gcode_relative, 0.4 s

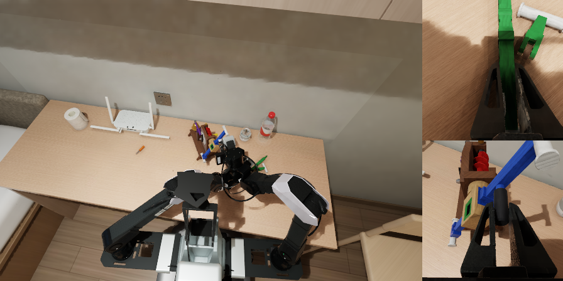R 372 -62 203, 88 34 -34, 36 -93 1, 12. L 362 -213 12, 61 -63 -49, -72 -69 -1, 13. Camera -130 -29 989, 56 2 -83, 5 -100 2

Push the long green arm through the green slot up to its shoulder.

T1 G91 G1 X-3.7 Y9.3 Z4.3 A0.6 B-0.3 C-0.6 S0.0
T2 G91 G1 X-17.1 Y30.4 Z13.2 A0.0 B0.0 C0.0 S0.0
